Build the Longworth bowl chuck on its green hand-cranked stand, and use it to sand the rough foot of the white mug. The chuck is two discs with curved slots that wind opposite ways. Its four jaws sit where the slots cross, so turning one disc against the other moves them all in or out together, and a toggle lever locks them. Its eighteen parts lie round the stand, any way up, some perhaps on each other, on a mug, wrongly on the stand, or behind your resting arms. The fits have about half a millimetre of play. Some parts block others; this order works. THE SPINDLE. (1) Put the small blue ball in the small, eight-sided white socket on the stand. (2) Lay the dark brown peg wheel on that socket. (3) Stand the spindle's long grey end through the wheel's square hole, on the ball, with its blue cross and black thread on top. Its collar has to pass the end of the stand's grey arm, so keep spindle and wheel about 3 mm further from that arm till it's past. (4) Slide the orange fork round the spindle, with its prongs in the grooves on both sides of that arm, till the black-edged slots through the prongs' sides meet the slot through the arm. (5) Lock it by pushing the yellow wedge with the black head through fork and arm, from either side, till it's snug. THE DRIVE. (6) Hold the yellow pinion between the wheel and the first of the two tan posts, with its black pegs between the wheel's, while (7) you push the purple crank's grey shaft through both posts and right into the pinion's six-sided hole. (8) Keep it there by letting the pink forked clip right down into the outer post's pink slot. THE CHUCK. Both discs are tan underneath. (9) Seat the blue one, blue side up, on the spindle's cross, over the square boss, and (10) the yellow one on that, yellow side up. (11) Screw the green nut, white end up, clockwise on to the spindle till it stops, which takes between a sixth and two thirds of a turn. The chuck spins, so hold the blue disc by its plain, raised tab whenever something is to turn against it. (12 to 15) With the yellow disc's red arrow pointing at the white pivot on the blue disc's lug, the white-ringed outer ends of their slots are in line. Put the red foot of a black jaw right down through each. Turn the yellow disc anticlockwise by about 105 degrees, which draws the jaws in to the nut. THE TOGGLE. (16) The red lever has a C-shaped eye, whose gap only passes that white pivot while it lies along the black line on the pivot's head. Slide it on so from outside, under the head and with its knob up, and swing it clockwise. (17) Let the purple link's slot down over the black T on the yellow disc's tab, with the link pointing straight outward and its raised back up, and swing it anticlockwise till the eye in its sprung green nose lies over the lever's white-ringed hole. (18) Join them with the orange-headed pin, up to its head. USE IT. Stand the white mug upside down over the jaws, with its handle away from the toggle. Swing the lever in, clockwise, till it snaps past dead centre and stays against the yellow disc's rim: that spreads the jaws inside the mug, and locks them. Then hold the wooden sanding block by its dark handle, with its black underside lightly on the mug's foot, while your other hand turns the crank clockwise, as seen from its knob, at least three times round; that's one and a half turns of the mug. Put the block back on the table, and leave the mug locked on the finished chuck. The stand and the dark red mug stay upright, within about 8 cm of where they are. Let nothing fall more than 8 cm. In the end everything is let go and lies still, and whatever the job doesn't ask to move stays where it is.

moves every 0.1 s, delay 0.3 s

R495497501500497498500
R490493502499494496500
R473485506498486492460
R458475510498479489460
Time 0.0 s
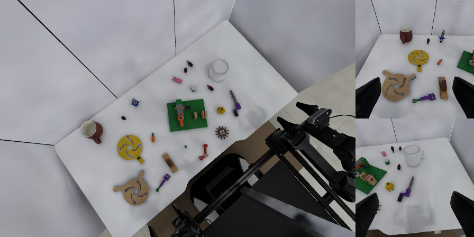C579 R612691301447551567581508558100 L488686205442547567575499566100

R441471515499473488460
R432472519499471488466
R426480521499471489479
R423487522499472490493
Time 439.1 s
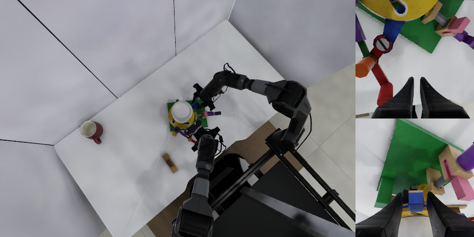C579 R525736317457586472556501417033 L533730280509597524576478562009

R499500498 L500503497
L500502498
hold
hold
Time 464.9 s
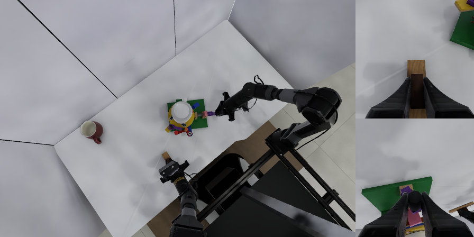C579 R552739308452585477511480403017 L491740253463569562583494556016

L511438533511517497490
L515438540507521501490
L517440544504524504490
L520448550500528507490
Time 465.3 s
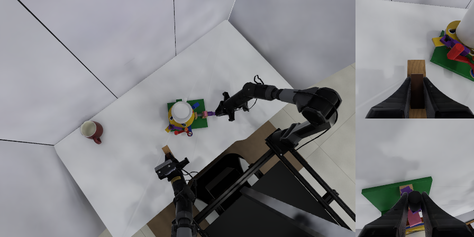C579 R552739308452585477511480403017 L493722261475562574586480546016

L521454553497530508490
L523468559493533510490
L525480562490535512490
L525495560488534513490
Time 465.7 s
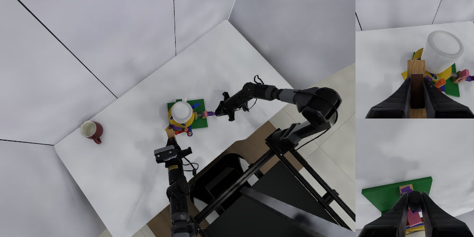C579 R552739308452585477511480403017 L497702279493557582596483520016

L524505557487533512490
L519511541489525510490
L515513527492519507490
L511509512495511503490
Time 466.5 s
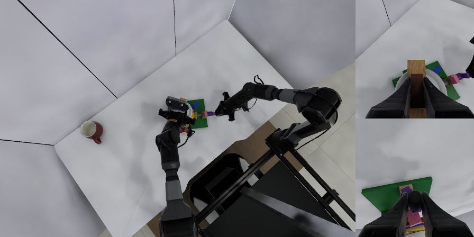C579 R552739308452585477511480403017 L506701308520571567596500471016

L505500499
L504500499
L503500499
L502500499
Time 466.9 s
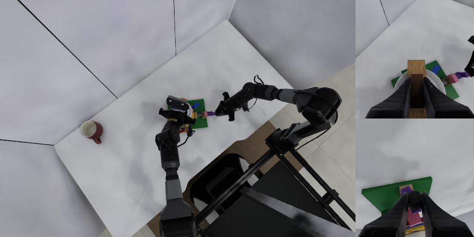C579 R552739308452585477511480403017 L507701308521572566595500470016

hold
hold
hold
L500503500
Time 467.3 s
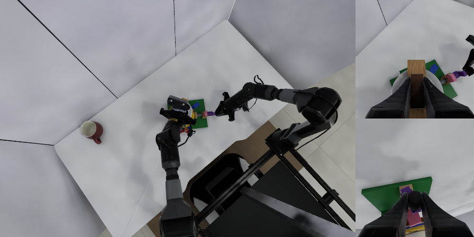C579 R552739308452585477511480403017 L507701307522572566595500468016

L500506500
L500506500
L500509500
L500510501
L499510501
L499507501
L499504501
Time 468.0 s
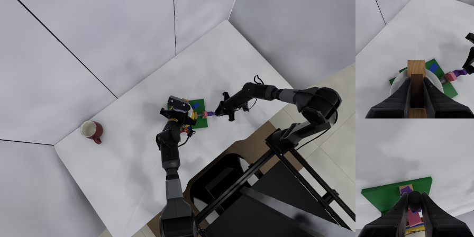C579 R552739308452585477511480403017 L508703307522572565594500467016

L499503500
L499503500
L499503500
hold
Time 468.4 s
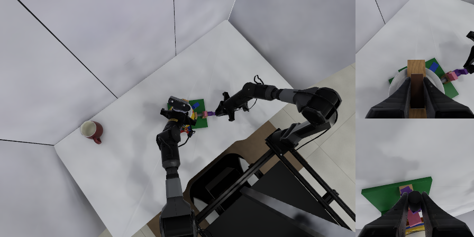C579 R552739308452585477511480403017 L508704307523572565594500467016

hold
hold
hold
hold
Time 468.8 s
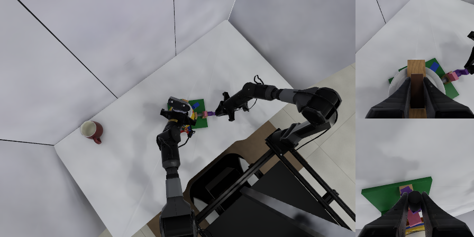C579 R552739308452585477511480403017 L508705307522572566595500468016

L500501500
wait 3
L500507500
L500509500
L500508500
L501508498
L501508497
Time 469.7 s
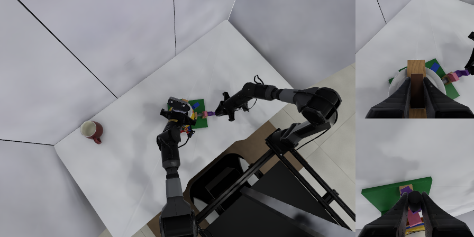C579 R552739308452585477511480403017 L507705308522571567595501469016

L501507498
L501507497
L501506497
L501506498
L501506498
L501505498
L501505498
L501505498
L501504498
L501503498
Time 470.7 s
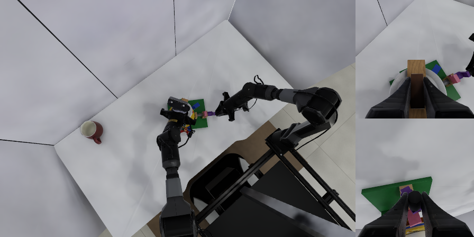C579 R552739308452585477511480403017 L507705308522571567595500469016

L501502498
L501501498
L501501498
L501500498
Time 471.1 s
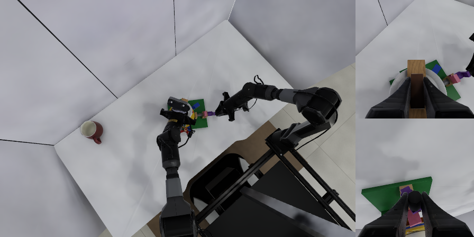C579 R552739308452585477511480403017 L507705308521571567595500469016

L502500499
L502499499
L502498499
L502498499
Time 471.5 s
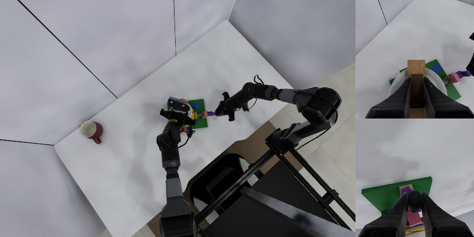C579 R552739308452585477511480403017 L507705308521571567595500469016

L501498499
L501498499
L501498499
L501498500
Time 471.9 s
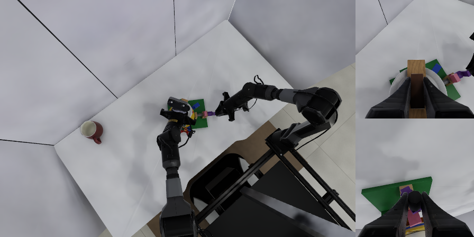C579 R552739308452585477511480403017 L507705308521571567595500470016

L500498500
hold
hold
L499500501
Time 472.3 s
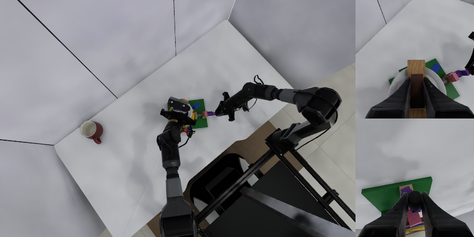C579 R552739308452585477511480403017 L508705307522572566595500468016

R499498504500501501490
R497497507501502502490
R496496509502502502490
R495495512503503502490 L500500500
R494494515504503503490
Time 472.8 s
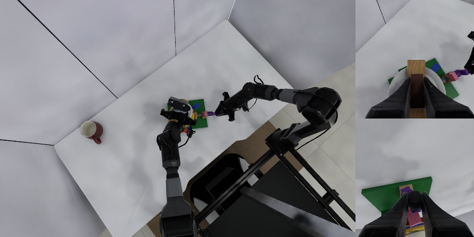C579 R552739308452585477511480403017 L508705307522572566595500468016

R493493518504504503490 L499501500
R493492519504504504490
R492491520504505504490
R492490522505505504490
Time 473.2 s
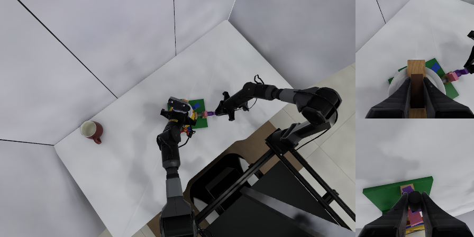C579 R552739309452585478512482402017 L508705307522572566595500468016

R491489524505506504490 L500501500
R491488524505506504490 L499501500
R492491524504506503490 L500502500
R494493525504505503490
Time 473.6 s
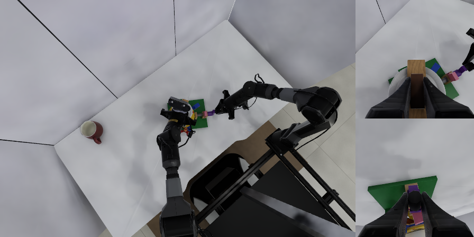C579 R552739311451585480511484402017 L508705307522572566595500468016

R496494526503505502490 L500501500
R497494525503505502490
R498497523502505501490
R500500522502505500490
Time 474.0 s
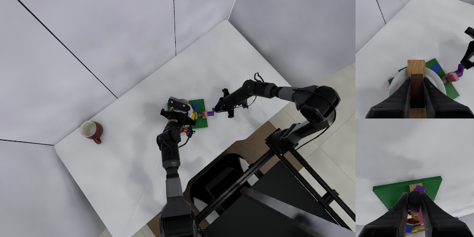C579 R551739313451585480511484402017 L508705308522572566595500468016

R501503522502504500490
R502505521503504499490
R503508519503504499490
R504510517502504498490
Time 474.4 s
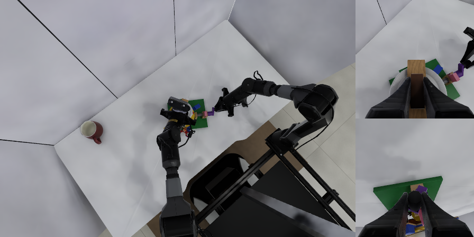C579 R551740314452585478512481403017 L507705308522572566595500468016

R505513515501503498490
R506515514501503497490
R507516511501502497490
R508517506501501497490
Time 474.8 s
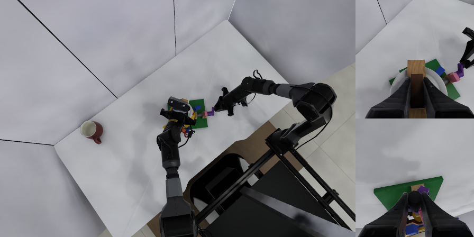C579 R551741314452584476512480403017 L507705308522571567595500469016

R508517502500500496490 L501500499
R509517499499500496490
R510517496498500496490 L501499499
R510517493497499496490
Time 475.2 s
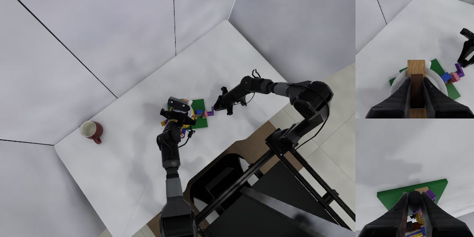C579 R551743316452585477511480403017 L507705308522571567595500469016

R511517491497498496490
R511517490497498496490 L500498500
R511517487496498496490 L500497501
R512518484496497496490 L500497500
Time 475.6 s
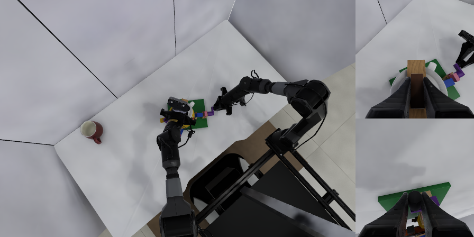C579 R551745316452585477511480403017 L507705308522571567595500469016

R512519482495497495490 L500497500
R513519480494497495490 L500497501
R513519477493497495490 L500497501
R513517475494496495490 L500497501
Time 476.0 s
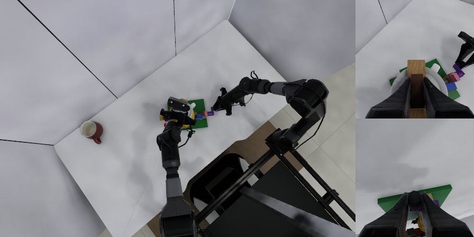C579 R551747316452585477512481403017 L507705308521572566595500469016

R513515474494495496490 L500497501
R513514474494495496490 L499497502
R512512473494495497490 L499497501
R512511472494494497490 L498498501
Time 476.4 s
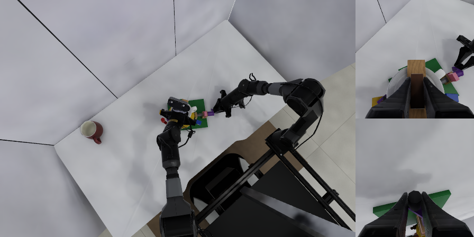C579 R551750313453585476511478403017 L508705307522572565595499469016

R511510470494494497490 L498498502
R511509471494494498490 L498499501
R509506476496495499490 L498499501
R508504476497495499490 L498500501
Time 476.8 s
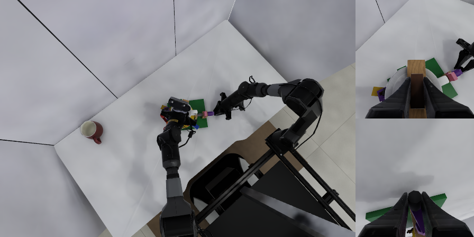C579 R552751309454584473512475404017 L508705307523572565595499468016

R507503474497495499490
R506502472496495499490
R505499473496495500490
R503496474496496500490
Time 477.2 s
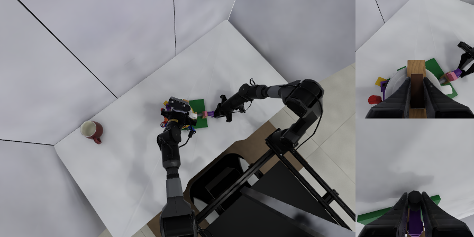C579 R552751308452584474512477403017 L508705307523572565595499468016

R501493475496496501490 L499501501
R500492476496496501490
R499490480496497502490 L500502500
R497488484497497502490
